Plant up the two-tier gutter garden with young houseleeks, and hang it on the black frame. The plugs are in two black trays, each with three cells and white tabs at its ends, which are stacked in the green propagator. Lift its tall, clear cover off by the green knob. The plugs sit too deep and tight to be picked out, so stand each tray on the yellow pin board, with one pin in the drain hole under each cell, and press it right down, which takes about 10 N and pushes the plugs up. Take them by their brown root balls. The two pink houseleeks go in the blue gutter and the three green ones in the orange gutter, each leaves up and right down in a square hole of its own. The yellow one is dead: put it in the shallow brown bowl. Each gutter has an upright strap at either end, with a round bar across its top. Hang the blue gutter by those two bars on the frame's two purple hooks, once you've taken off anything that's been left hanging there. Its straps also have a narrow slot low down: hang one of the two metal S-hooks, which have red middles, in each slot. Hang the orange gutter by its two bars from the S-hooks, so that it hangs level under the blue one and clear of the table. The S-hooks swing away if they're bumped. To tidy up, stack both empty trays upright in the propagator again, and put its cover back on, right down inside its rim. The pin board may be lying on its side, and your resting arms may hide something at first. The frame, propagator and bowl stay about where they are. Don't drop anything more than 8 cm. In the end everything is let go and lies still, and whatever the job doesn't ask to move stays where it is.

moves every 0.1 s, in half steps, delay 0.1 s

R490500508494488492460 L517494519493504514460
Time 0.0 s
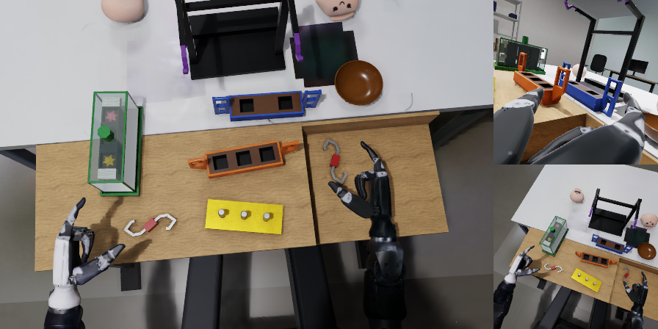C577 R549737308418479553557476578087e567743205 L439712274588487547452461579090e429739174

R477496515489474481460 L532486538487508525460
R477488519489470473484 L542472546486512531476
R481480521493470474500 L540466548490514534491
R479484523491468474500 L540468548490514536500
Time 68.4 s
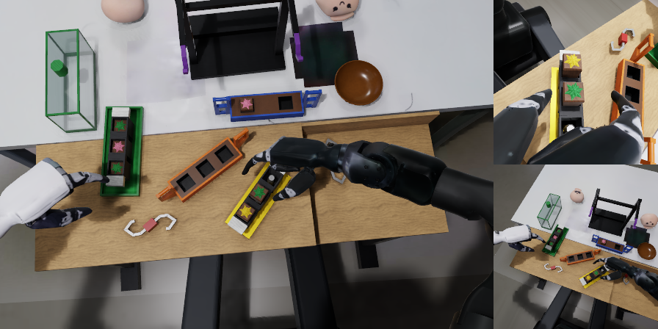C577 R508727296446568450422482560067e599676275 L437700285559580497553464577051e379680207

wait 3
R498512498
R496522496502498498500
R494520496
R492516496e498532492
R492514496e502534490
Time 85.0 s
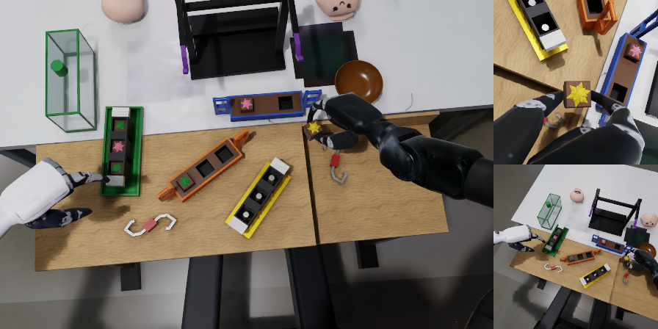C577 R532728325447585492457481588027e601656275 L437700285559580497553464577052e379680207

R549514556498522500490
R530510533498512502490
R528512533498512502490
R536514546498518502490
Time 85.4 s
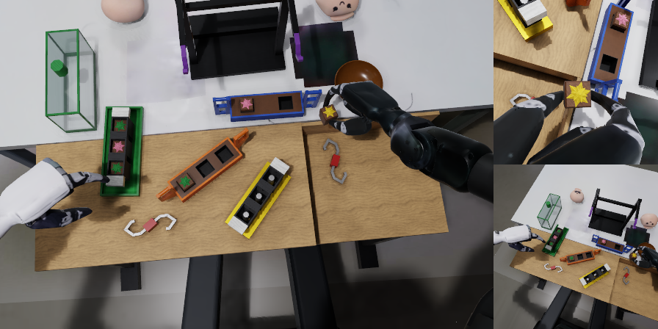C577 R540730333447585498466481592027e602658274 L437700285559580496553464577052e379680207

R545516556500522500490
R544518552500520500490
R542518552498520502490
R543518554498520502490
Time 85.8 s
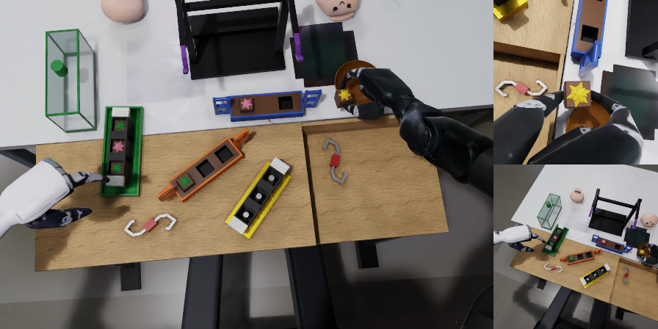C577 R549732344447585506479481596026e601662275 L437700285559580496553464577052e379680207

R527514531498512500490e496528500
R525516531498512500490e494532502
R536524540498516500490
R538524540498516500490
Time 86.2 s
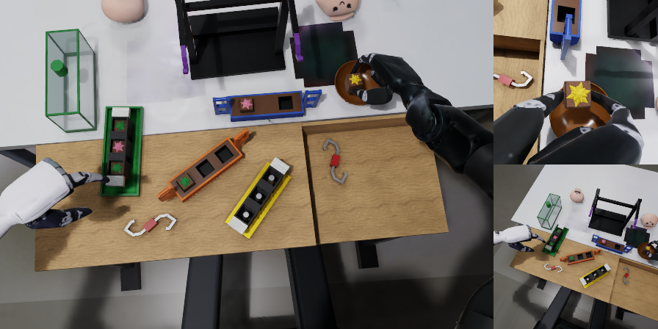C577 R555733353448585511489481597026e599667275 L437700285559580496553464577052e379680207

R519536521498510502490
R502544510
R496548502
R496538498496502502490
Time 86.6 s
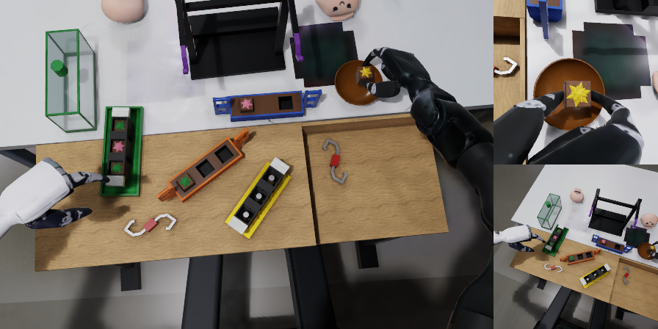C577 R561737358449585515495480598026e596673276 L437700285559580496553464577052e379680207

R494530498
R496524498
R496522498
R496522498
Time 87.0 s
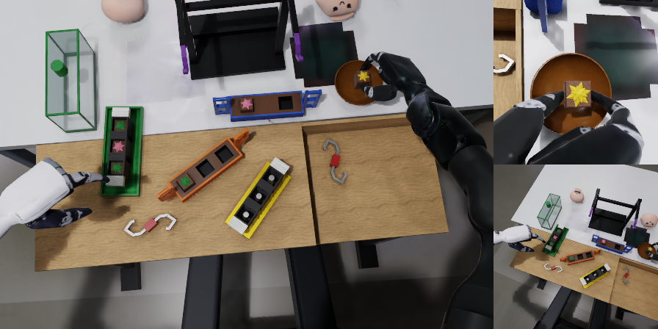C577 R561743359449585514496481598026e594678277 L437700285559580496553464577052e379680207

R496520498
R496520498
R496518498
R496512498
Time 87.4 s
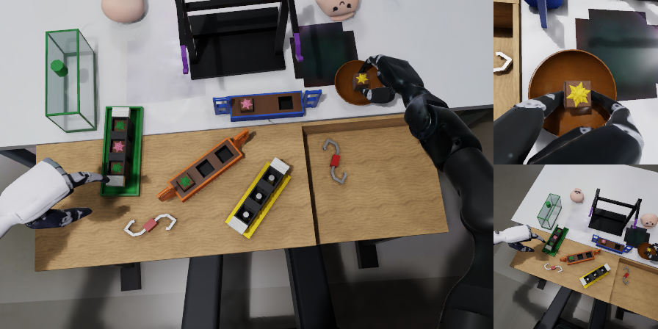C577 R561747359449585514496481598026e592681276 L437700285559580496553464577052e379680207

R494506498
R496502498
Re506508496
hold
